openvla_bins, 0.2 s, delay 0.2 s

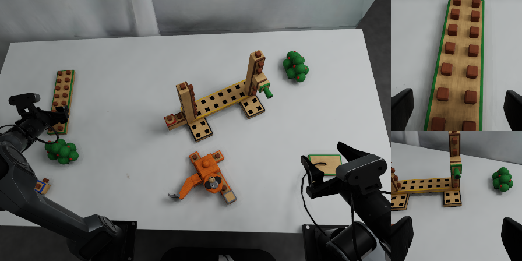R 281 54 612, -29 -61 74, 94 -32 10, 84. L -482 -63 940, -1 -40 92, 98 -16 -6, 85. Camera 869, -8 -37 -93

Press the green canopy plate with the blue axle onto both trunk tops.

128 128 128 128 128 128 215 129 129 131 127 129 133 219
